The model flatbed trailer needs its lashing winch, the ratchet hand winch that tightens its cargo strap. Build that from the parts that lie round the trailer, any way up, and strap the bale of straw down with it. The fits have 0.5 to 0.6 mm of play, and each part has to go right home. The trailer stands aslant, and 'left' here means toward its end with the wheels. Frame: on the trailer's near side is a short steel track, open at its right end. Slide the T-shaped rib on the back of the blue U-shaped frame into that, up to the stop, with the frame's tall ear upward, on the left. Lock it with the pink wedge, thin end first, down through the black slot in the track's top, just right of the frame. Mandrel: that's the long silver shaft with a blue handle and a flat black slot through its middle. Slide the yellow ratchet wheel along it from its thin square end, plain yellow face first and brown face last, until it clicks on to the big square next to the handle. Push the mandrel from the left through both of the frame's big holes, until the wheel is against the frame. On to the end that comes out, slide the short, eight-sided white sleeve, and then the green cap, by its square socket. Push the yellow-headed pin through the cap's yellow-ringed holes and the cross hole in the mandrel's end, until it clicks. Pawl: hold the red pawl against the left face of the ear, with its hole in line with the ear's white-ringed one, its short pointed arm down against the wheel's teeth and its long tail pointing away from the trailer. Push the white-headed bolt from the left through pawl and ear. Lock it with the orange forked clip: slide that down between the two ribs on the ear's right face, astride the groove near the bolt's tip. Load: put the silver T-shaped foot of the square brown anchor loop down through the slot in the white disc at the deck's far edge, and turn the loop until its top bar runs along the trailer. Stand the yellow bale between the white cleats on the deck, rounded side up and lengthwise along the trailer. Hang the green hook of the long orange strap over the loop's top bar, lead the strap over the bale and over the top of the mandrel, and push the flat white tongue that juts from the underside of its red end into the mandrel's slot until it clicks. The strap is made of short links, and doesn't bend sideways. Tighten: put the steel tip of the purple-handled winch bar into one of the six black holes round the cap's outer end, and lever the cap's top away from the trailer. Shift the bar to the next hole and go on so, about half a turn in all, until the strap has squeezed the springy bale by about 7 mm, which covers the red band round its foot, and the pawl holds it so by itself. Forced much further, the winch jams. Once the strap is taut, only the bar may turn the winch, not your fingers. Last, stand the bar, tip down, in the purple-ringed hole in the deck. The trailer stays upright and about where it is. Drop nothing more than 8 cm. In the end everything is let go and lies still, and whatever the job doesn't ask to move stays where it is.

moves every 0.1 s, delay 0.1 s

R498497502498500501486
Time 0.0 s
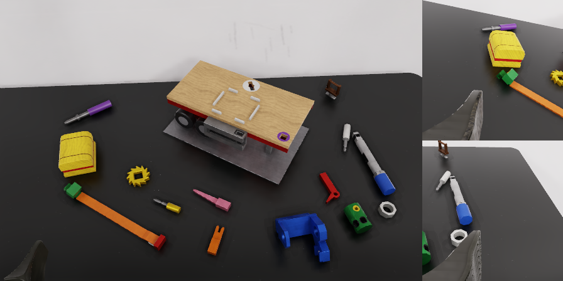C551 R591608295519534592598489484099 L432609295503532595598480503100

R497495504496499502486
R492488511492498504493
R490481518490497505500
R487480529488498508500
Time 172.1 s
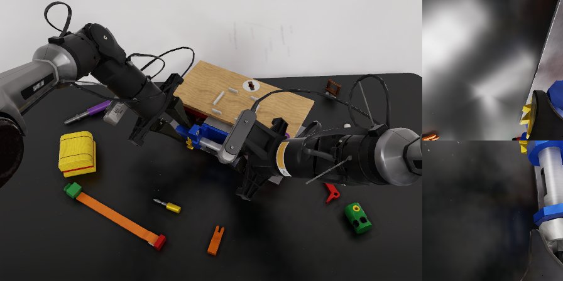C551 R508628345448568551548474584025 L486628357555583495549473583021

R499499500501500501508 L507498496
L507499496
L507498496
L507498496
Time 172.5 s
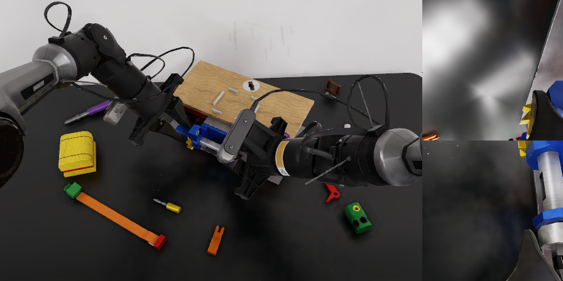C551 R508628345447567552548474583034 L486628357555583495549473583021

R504499497 L507498496
R506498496 L507498496
R510492491499500499500 L507498496
R513485489 L507499496
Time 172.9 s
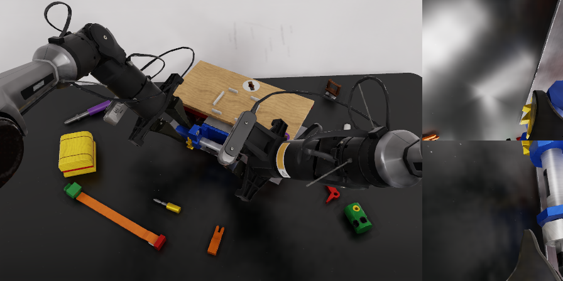C551 R508628344447568551548475584034 L486628357555583495549473583021

R520479483500503499500 L507498496
R526477480500506497500 L507498496
R533480477500511496500 L507498496
R537484476499514495500 L507498496
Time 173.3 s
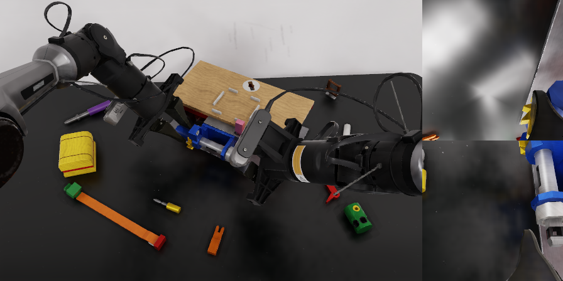C551 R515620338449568553551474582034 L486628357555583495549473583021

R532490481499512495500 L507498496
R535496482497513495500 L507498496
R539499482495514494500 L507499496
R537501483495514494500 L507498496
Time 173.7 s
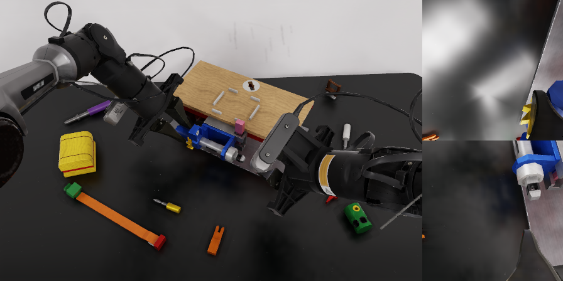C551 R525617331460571558561473575034 L486628357555583495549473583021

R539505484493515494513 L507498496
R542507483491516494513 L507498496
R535507486492513495507 L507499496
R537510485490514496500 L507499496
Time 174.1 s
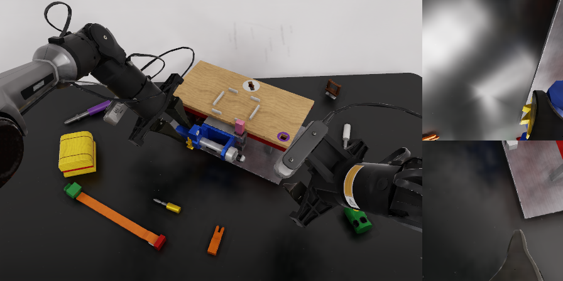C551 R535619326472577557570476567046 L486628357555583495549473583021

R540512485488516496500 L507498496
R542514483486518496500 L507498496
R541515482484519496500 L507498496
R537514482484518498500 L507498496
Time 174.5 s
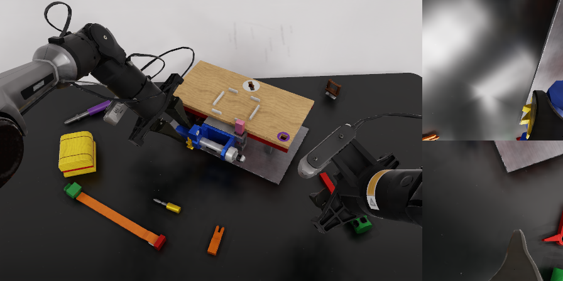C551 R546622321484585550581482556046 L486628357555583495549473583021

R533512484484516499500 L507498496
R524509487488512499500 L507498496
R519507489489510500500 L507499496
R516505492490510501500 L507498496
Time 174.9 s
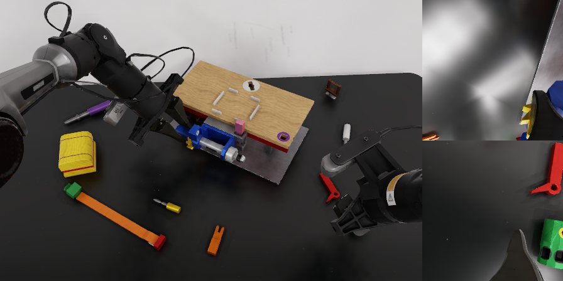C551 R555626317491591540588489546046 L486628357555583495549473583021

R515504493491510501500 L507498496
R511503494492508501500 L507499496
R510504495492507501500 L507498496
R510504495492507501500 L507498496
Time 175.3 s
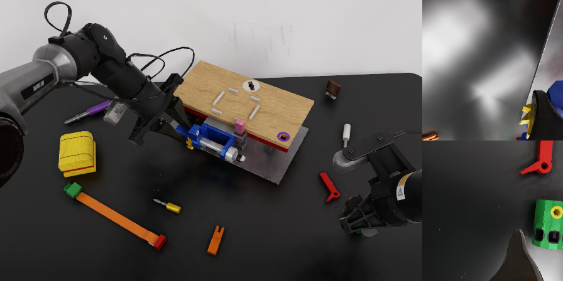C551 R558626315493594533592494538046 L486628357555583495549473583021

R510505495491508502500 L507499496
R509504496493506501500 L507498496
R507503497494505501500 L507498496
R506503497494504501500 L507498496
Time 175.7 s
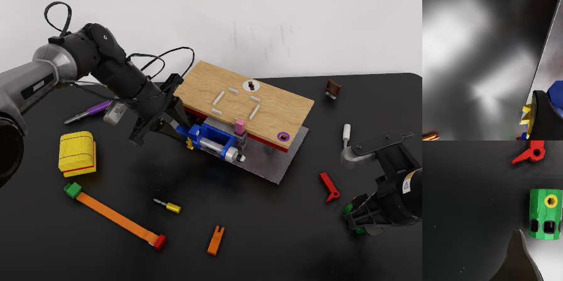C551 R560628314492596528595498532046 L486628357555583495549473583021

R505502497495503501500 L507498496
R503501498496502500500 L507498496
R502501498 L507498496
R502501499 L507498496
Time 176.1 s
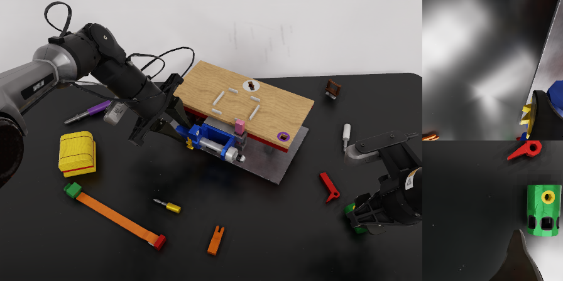C551 R561628314492596525596500530046 L486628357555583495549473583021

R502501498 L507498496
R502500498 L507499496
R502500499 L507498496
L507498496
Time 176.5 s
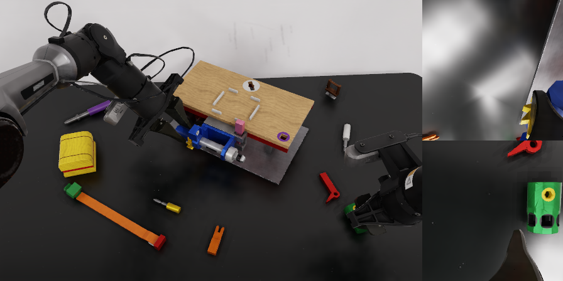C551 R561628314492597524596500529046 L486628357555583495549473583021

L507498496
L507499496
L507498496
R500505501 L507498496
R499509502 L507499496
R499517504501501500500 L507499496
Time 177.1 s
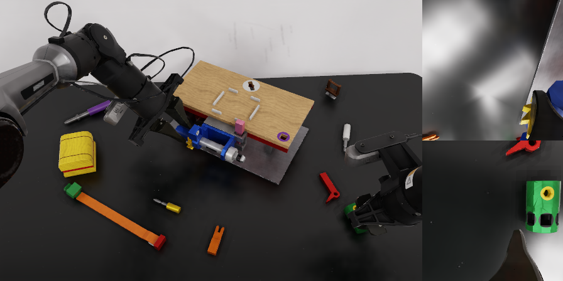C551 R561629314493597523596500529046 L486628357555583495549473583021

R498521505 L507498496
R498520504 L507498496
R499518503 L507498496
R499516502 L507498496
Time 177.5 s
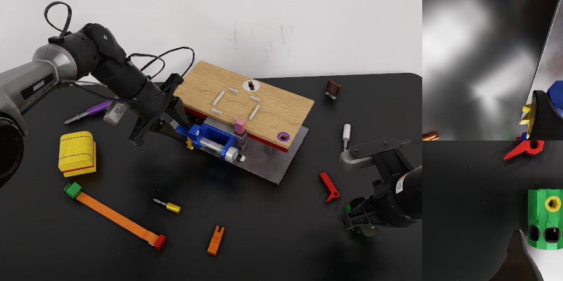C551 R561635316493597523596500527046 L486628357555583495549473583021

R499514501 L507498496
R498512500 L507498496
R498511500 L507498496
R498511499 L507499496
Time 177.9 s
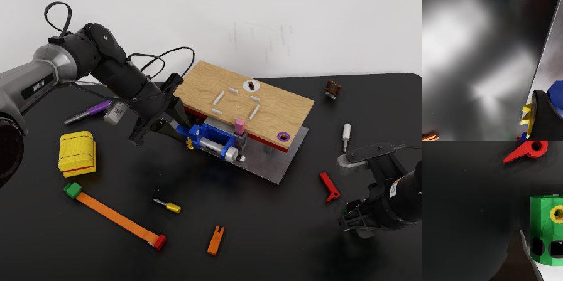C551 R561638317493597524596500527046 L486628357555583495549473583021

R498511499 L507499496
R498509499 L507498496
R498507499 L507498496
R499504498 L507499496
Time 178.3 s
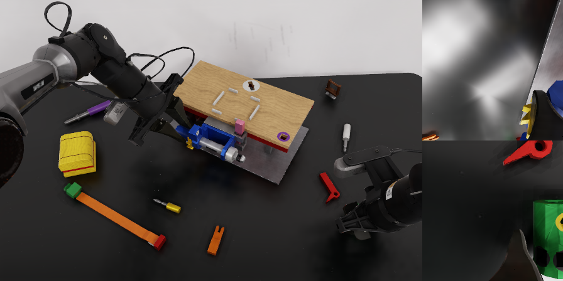C551 R561641317493597524596500527046 L486628357555583495549473583021

R499503497 L507498496
R499502497 L507498496
R498502497 L507498496
R499501498 L507498496
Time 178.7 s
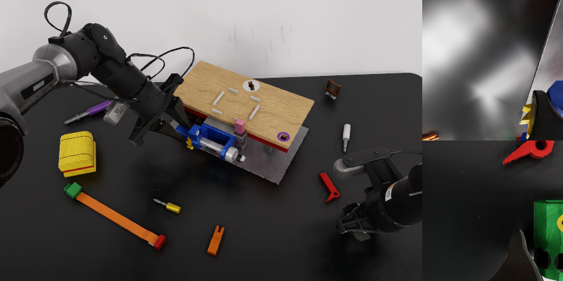C551 R561641317493597524596500527046 L486628357555583495549473583021

R499501499501499500460 L507498496
R500500500500499500460 L507499496
R499500500500500500467 L507499496
R500500500500500500472 L507498496
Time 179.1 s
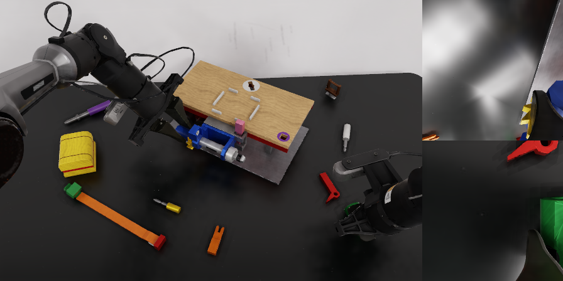C551 R561642316493597524596500528028 L486628357555583495549473583021

R500500500500500500472 L507498496
R500500500500500500472 L507498496
L507498496
L507498496
L507498496
L507498496
L507499496
L507498496
L507499496
L507498496
R500496500 L507498496
R501492500 L507499496
R500484493501498499490 L507499496
R500476487501495498490 L507498496
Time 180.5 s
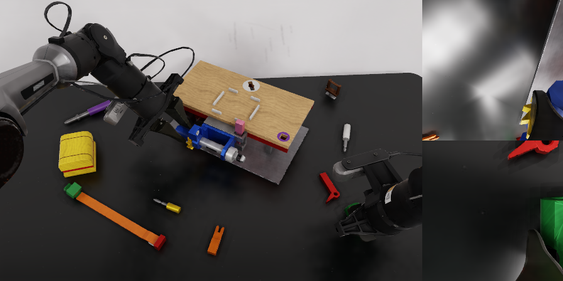C551 R561640316493597524596500528028 L486628357555583495549473583021

R498473478503489496490 L507498496
R497475470503485494490 L507498496
R492479471503481493490 L507498496
R488482477504479492490 L507499496
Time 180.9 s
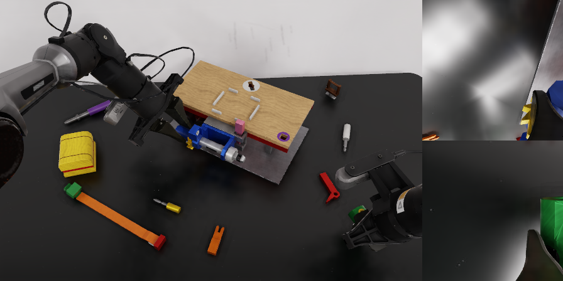C551 R559632308493596527591495542028 L486628357555583495549473583021

R480484492505478492490 L507498496
R474486504506478491490 L507498496
R469489518506480492490 L507499496
R467491528506482493490 L507498496
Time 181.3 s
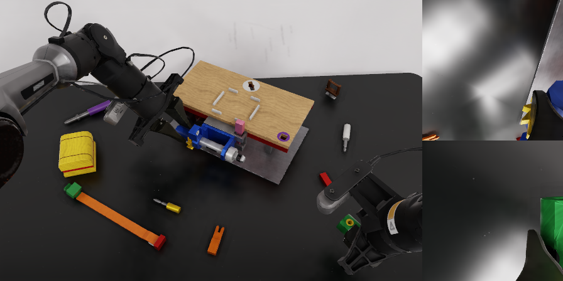C551 R550628307494595530576485563028 L486628357555583495549473583021

R470494528504485494490 L507498496
R471495530504487495490 L507498496
R471497532504487495490 L507498496
R470498534504487495490 L507499496
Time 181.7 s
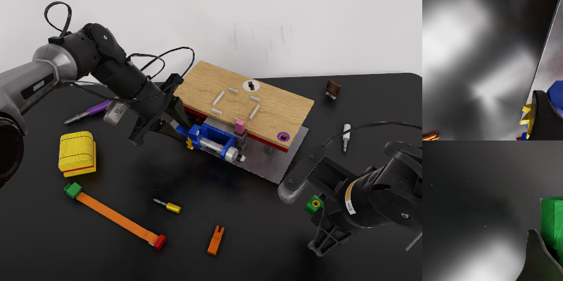C551 R541628317494594533565479573028 L486628357555583495549473583021

R471498535504488496490 L507499496
R473498534503490496490 L507498496
R477498530503491496490 L507498496
R480498525502493497490 L507498496
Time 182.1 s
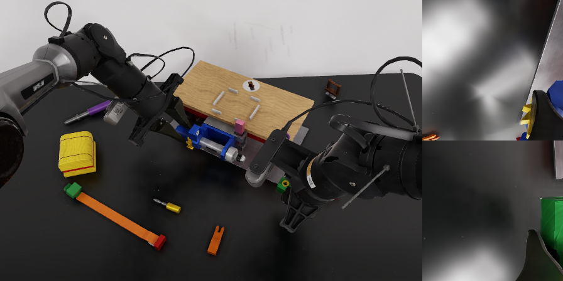C551 R531629327493594535556475579028 L486628357555583495549473583021

R484498521502494497490 L507499496
R487498518502496498490 L507499496
R489498514501497498490 L507498496
R493497510501497498490 L507498496
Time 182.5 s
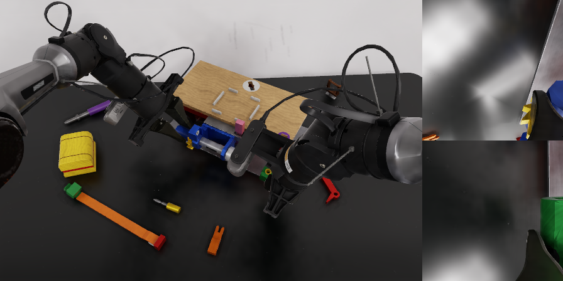C551 R527630333493593535552473581028 L486628357555583495549473583021

R494497509 L507498496
R494496508 L507499496
R493496508 L507498496
R492496508 L507498496
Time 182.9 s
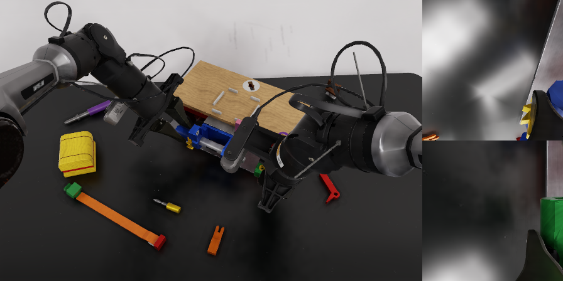C551 R525630335493593535550472582028 L486628357555583495549473583021

R495496507 L507499496
R495496506 L507498496
R496496505 L507498496
R497496504 L507498496
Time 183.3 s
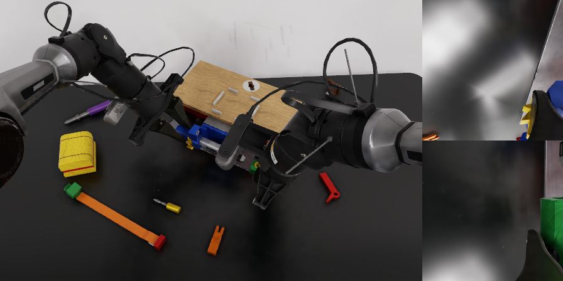C551 R523630336494593535550472582028 L486628357555583495549473583021

R498496503 L507499496
R499496503 L507498496
R499496503 L507498496
R499496502 L507499496
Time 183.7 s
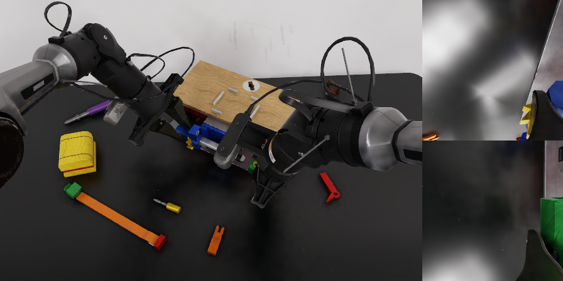C551 R523629336494593536550472582028 L486628357555583495549473583021

R499498501 L507498496
L507498496
L507499496
L507498496
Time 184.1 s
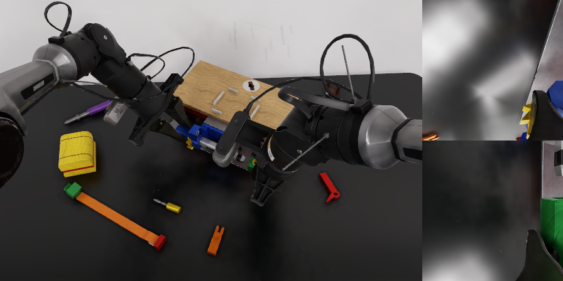C551 R523629337494593536550472582028 L486628357555583495549473583021

L507499496
R498499501 L507498496
R496499502 L507498496
R495499503 L507499496
R494499503 L507498496
R496500502 L507498496
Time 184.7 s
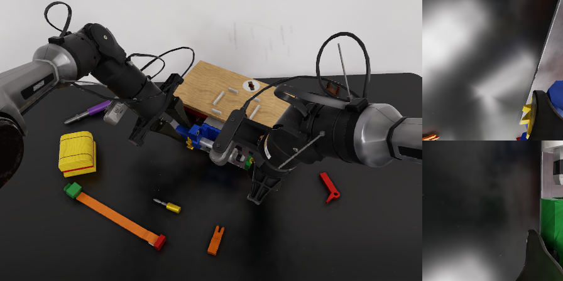C551 R521629337494593536550472582028 L486628357555583495549473583021

L507499496
L507498496
L507498496
L507499496
L507499496
L507498496
L507498496
R499500500 L507499496
R498499501 L507498496
R497499502 L507498496
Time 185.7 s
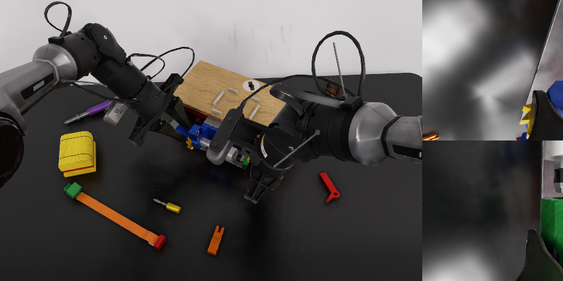C551 R520629338494593536549472582028 L486628357555583495549473583021

R496499502 L507499496
R495500503 L507498496
R493500504 L507498496
R490499505 L507498496
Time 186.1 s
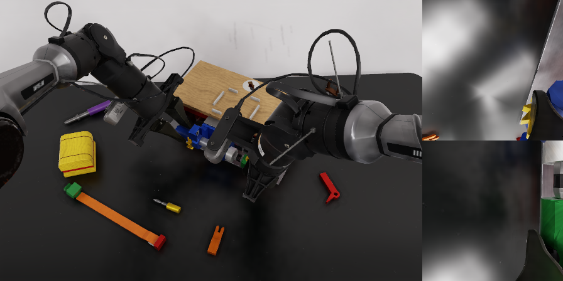C551 R520629338495593535549472582028 L486628357555583495549473583021

R489498505 L507498496
R490498505502500501490 L507499496
R490498505 L507499496
R490498504 L507498496
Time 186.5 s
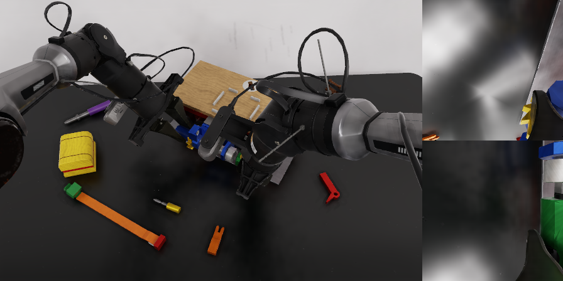C551 R517629340495593536549471582028 L486628357555583495549473583021

R493498503 L507498496
R495498502 L507498496
R497498501 L507499496
R497498500 L507499496
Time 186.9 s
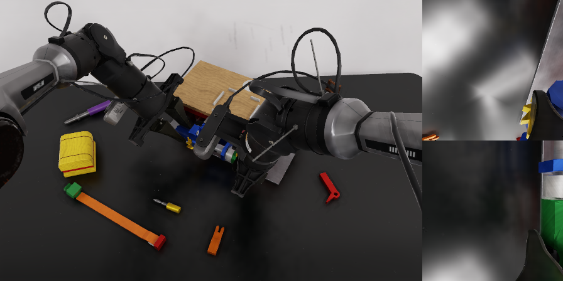C551 R516629341495593536549471582028 L486628357555583495549473583021

R498498500 L507498496
R498498500 L507499496
R498498500 L507499496
R498498500 L507498496
R498498500 L507498496
R498498500 L507499496
R498498500 L507498496
R498498500 L507499496
R498498500 L507499496
R498498500 L507498496
L507498496
L507499496
R494496503502499503490 L507499496
R489493505503498505490 L507498496
R485491507505498506490 L507499496
R482489508506498508490 L507499496
R482489508506498508490 L507499496
R482489508506497507490 L507499496
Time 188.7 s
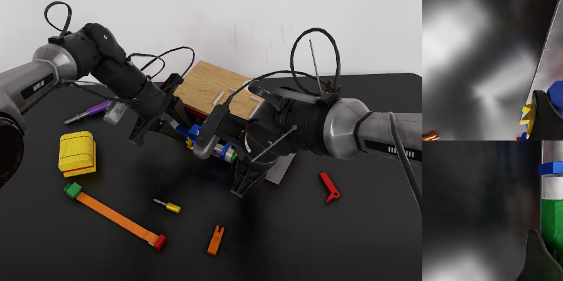C551 R516629341495593536550471582028 L486628357555583495549473583021

R483489508506497507490 L507499496
R483489508506497507490 L507499496
R486491506504498506490 L507499496
R489493505503498505490 L508499496
R492494504503498504490 L508499496
R494495503502499503490 L507499496
R495496502502499502490 L507499496
R497497501501499502490 L507499496
R500499500500500501490 L507499496
L508499496
L507499496
L507499496
L508499496
L508499496
L507499496
L507499496
L507499496
L507499496
L507499496
L508499496
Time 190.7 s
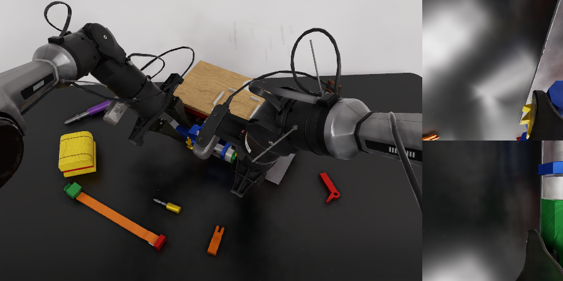C551 R516629341494593537550471582028 L486628357555583495549473583021

L507499496
L504499498499501499490
L500500500500500500490
R500499500500500500514 L501500500500500500514
R500499500500500500510 L501500499500500500513
R500500500500500500508 L501500499500500500511
R504506500 L496501507
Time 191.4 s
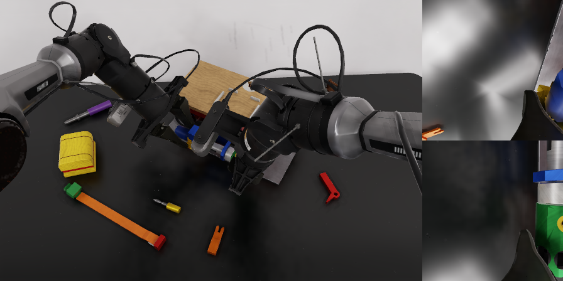C551 R514627341491592538550471581037 L488628355555583492551474582033

R506508499498501497500 L494501509502497500500
R505508499498501497500 L494501508502497500500
R505505497498500497500 L491498509503497500500
R504500496 L489495509504496500500
R505490493 L484488509506496500500
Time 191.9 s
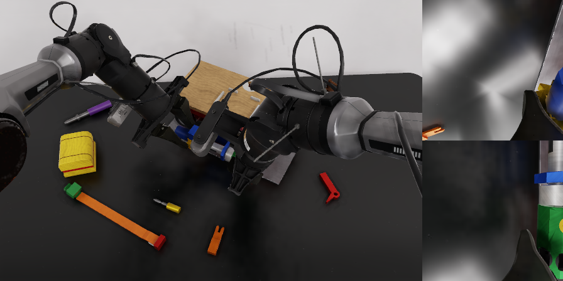C551 R515628341493592537550471582037 L488627355555583492551474582033

R505482490 L480482508507496500500
R509471487503501501500 L473476505510498502500
R513466485506501503500 L469472502513500503500
R521467483511503506500 L466471495516505505500
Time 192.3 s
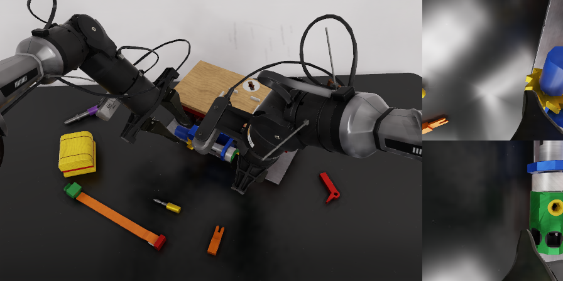C551 R516620338492591540550469581037 L483619354556583498551468580033

R527471483514504508500 L463472491519509507500
R522477484516503512500 L464473487520512508500
R515481484516502515500 L466474486520513509500
R500488485514498518493 L470475485520513509500
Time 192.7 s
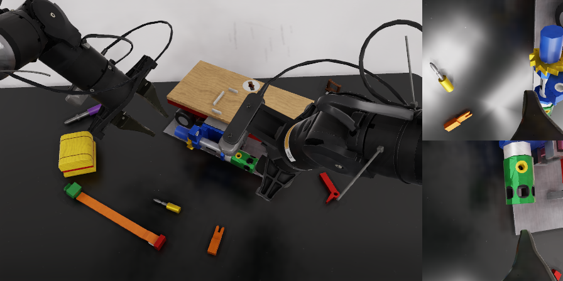C551 R524612332485583554556462574037 L474608348553585507562456565033

R489492485511495520493 L472476485521513509500
R473500486506491520500 L476477485521513509500
R463506487502489520500 L479478485520512509500
R469506490500491514500 L484486492515508507500
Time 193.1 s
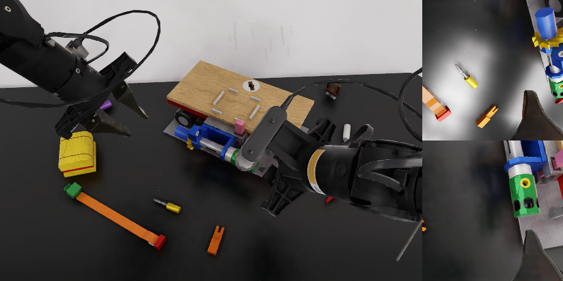C551 R518610329464571560559467574031 L469600340549586516575449543033

R468513490496491511500 L487488494513507506500
R467519490493491509500 L489488493513507506500
R465522491492490509500 L490487492514507506500
R462522492491490508500 L492486491515508507500
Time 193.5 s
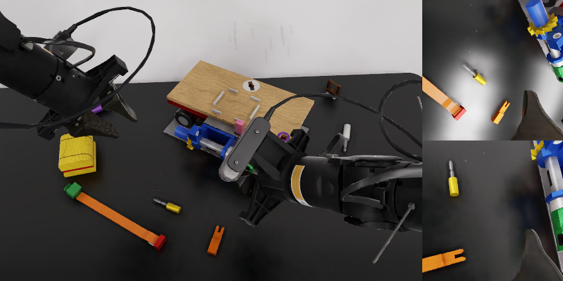C551 R508615326451569553555478581031 L467595335548585522580448529033

R461523493490490508500 L494486491515508507500
R463523493490491507500 L496487491514508507500
R465526492489492506500 L499485488516510507500
R467528492489492505500 L502483485518512508500
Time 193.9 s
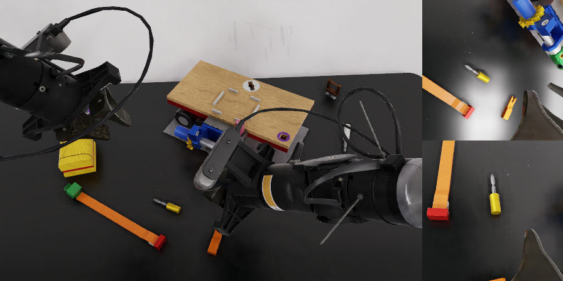C551 R496623325441570540548490587031 L467590330546584528585449513033

R474523494491494503500 L506482482520513508500
R482517495493495502500 L509482481521513508500
R490509496496497501500 L512482481521512508500
R495504497 L515482481521512508500
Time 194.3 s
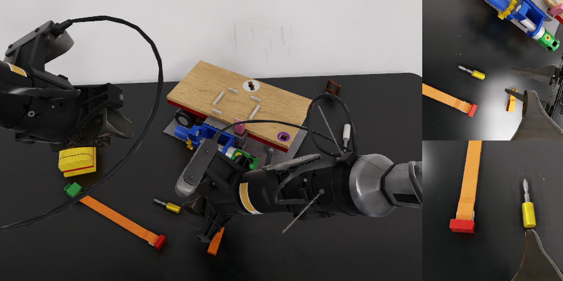C551 R490629323437571531543499590031 L472584321547580537588454488033

R498502498 L518483482520511508500
R498501499 L517485485519510507500
R499501499 L513488491515507505500
R499502499 L511490495513505504500
